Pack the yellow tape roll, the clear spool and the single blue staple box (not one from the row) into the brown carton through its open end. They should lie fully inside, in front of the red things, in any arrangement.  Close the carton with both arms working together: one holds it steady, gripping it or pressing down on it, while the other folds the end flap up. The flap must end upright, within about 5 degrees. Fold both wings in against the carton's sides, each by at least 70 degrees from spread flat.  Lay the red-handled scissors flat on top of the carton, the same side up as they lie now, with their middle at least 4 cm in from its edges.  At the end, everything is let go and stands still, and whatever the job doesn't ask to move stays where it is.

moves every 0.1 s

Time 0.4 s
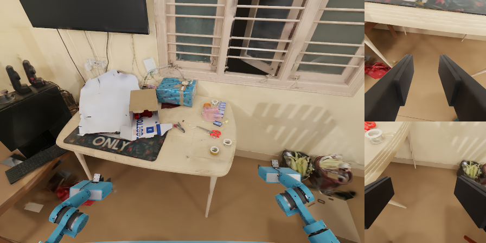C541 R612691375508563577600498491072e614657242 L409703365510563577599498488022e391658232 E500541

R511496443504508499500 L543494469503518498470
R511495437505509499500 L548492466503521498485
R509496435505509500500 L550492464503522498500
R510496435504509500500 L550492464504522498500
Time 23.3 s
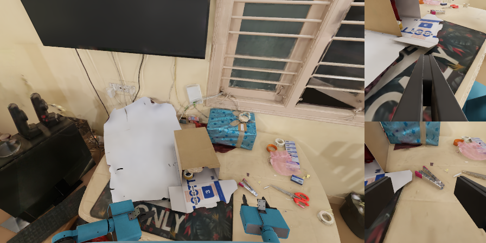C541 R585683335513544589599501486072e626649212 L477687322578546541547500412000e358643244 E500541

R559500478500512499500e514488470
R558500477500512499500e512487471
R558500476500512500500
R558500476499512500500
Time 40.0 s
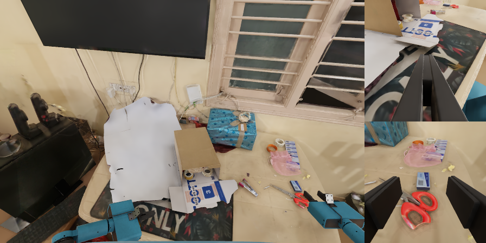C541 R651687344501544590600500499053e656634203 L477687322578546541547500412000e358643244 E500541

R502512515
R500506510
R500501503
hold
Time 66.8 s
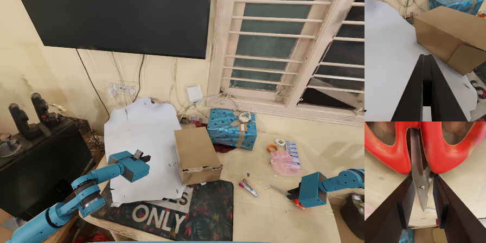C541 R635703350465591522445499417021e680607265 L468660372548553569582500443000e381647270 E500541

R497467502500499500490
R493459504
R477459511501501500490
R464463517501504500490
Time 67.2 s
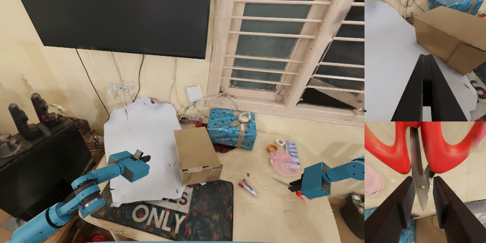C541 R630687353466591523443499418021e682602267 L468660372548553569582500443000e381647270 E500541

R454465520500504500490
R450467521500504500490e481510528
R448467523501504500490e477511531
R447468522501504501490
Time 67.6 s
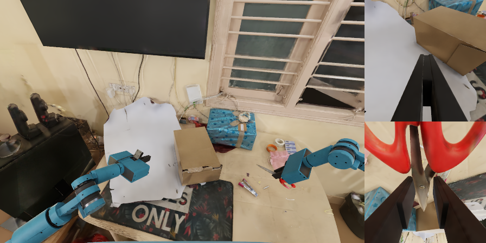C541 R610673362468591525437499422021e674605279 L468660372548553569582500443000e381647270 E500541

R447469522501504500490
R446471522501504500490
R445476523501504500490
R445481523500504500490e454511536
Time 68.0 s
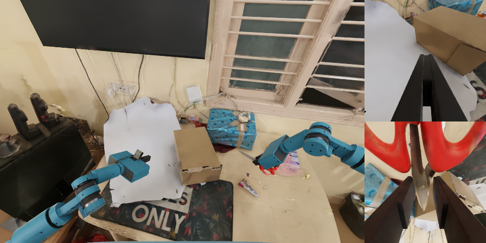C541 R588662371470591528432500427021e661606295 L468660372548553569582500443000e381647270 E500541

R444487522500504501490e449515532
R442492521501504501490
R445497521500504500490
R445499522500504500490
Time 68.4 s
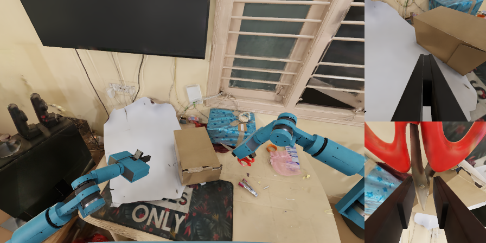C541 R565660380472591530426500432021e640609307 L468660372548553569582500443000e381647270 E500541

R445500521500505500490e441510519
R445501521500505500490e437511515
R442501520500505501490
R444501520500504501490
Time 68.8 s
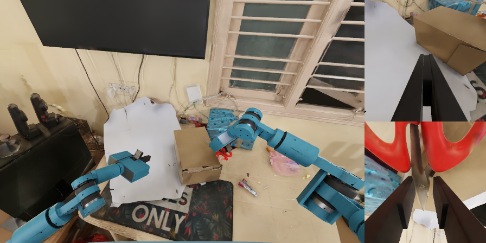C541 R543661390474591532421499439021e616610314 L468660372548553569582500443000e381647270 E500541

R451501519500504500490
R456502517500504500490e444496504
R469508511e458503497
R478514504500501501490
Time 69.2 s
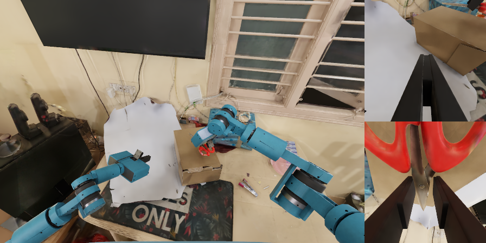C541 R526662397475591534419499442021e597608317 L468660372548553569582500443000e381647270 E500541

R491517502
R498518500
R500515499
R500513499
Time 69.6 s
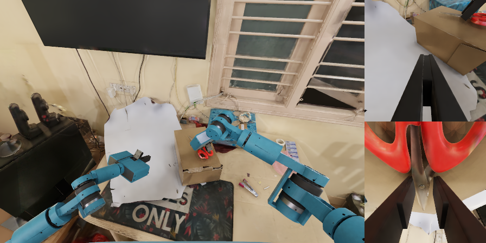C541 R526669397475591535418499443021e595610315 L468660372548553569582500443000e381647270 E500541

R500507499
R500502499
hold
hold
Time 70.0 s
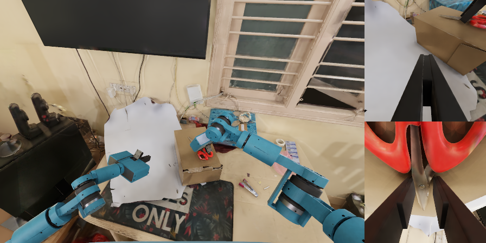C541 R526671397476591534418499443021e595611315 L468660372548553569582500443000e381647270 E500541

R500500500500500500514
R500500500500500500514
R500500500500500500509
hold
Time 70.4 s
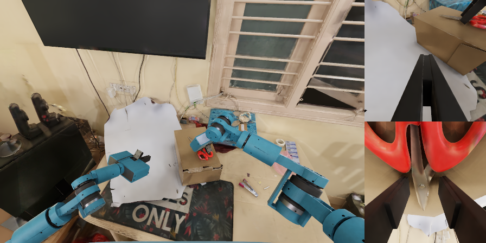C541 R526671397476591534418499443034e595611315 L468660372548553569582500443000e381647270 E500541

hold
hold
R502491497
R505481493
R509474489
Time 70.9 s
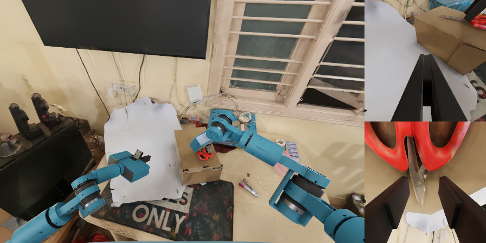C541 R527666394476591534418500442034e597612315 L468660372548553569582500443000e381647270 E500541

R513472486
R523477479
R533484473e527521486
R541490468e530527479
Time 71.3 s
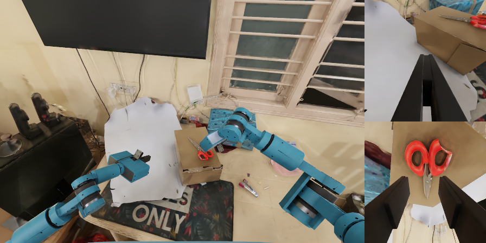C541 R538656384476591534418500442034e608616312 L468660372548553569582500443000e381647270 E500541

R542493464
R544494464
R544494464
R538495469
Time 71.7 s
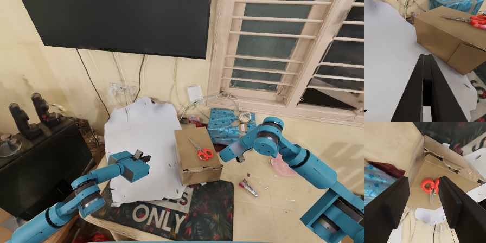C541 R555653369476591534419500442034e623623303 L468660372548553569582500443000e381647270 E500541

R532496475e521513481
R522497483e511510486
R512499489
R506499495
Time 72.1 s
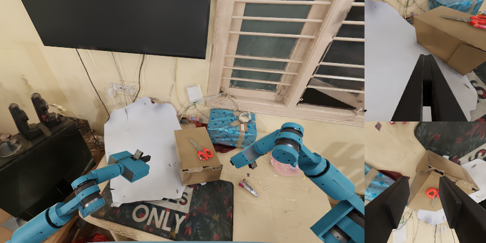C541 R563652363476591534418500443034e629627298 L468660372548553569582500443000e381647270 E500541

R502500499
hold
hold
hold
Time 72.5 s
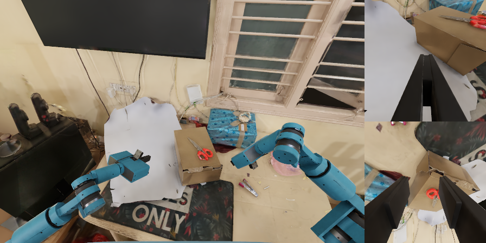C541 R563652363476591534418500443034e629627298 L468660372548553569582500443000e381647270 E500541

hold
hold
hold
hold
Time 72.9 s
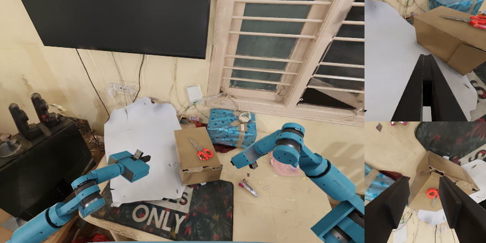C541 R563652363476591534418500443034e629627298 L468660372548553569582500443000e381647270 E500541

hold
hold
hold
hold
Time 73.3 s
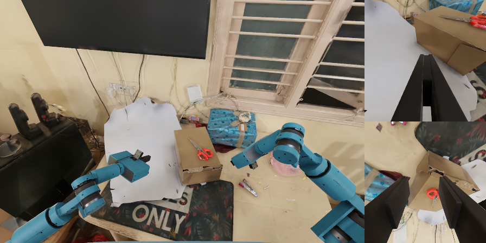C541 R563652363476591534418500443034e629627298 L468660372548553569582500443000e381647270 E500541

done
